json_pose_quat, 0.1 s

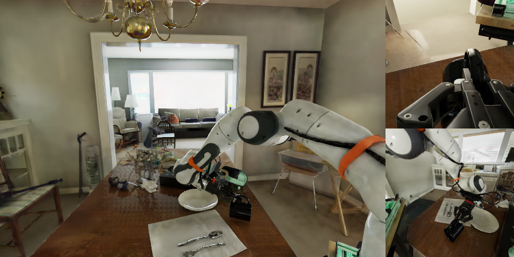R 456 -235 108, -86 -34 -39, -36 93 -2, 16. Camera 127 535 605, 61 -77 -18, -79 -62 0
{"arm": {"position": [0.456, -0.235, 0.108], "rotation": [0.542, 0.149, -0.820, 0.108], "gripper": 0.016}}

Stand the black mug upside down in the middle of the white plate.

{"arm": {"position": [0.462, -0.235, 0.162], "rotation": [0.452, 0.110, -0.880, 0.095], "gripper": 0.000}}
